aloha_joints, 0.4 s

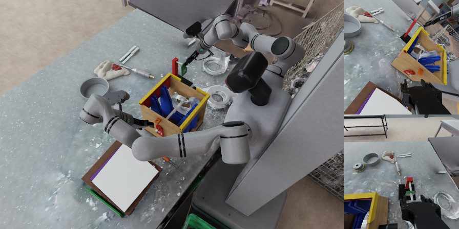R joints 52 89 -93 -112 -135 -118 236, 407 -209 229, 47 -5 -88, -10 -100 0, 58. L joints -56 -69 103 41 80 108 -132, 355 229 224, -16 -50 -85, -79 -45 41, 57. Camera -27 595 1090, 31 -46 -83, -83 -56 0
[-0.981, -1.200, 1.806, 0.719, 1.389, 1.882, -2.307, 0.88, 0.914, 1.553, -1.630, -1.956, -2.363, -2.063, 4.128, 0.90]

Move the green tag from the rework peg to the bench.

[-0.874, -1.218, 1.735, 0.665, 1.347, 1.833, -1.931, 0.89, 0.914, 1.553, -1.630, -1.956, -2.363, -2.063, 4.128, 0.90]
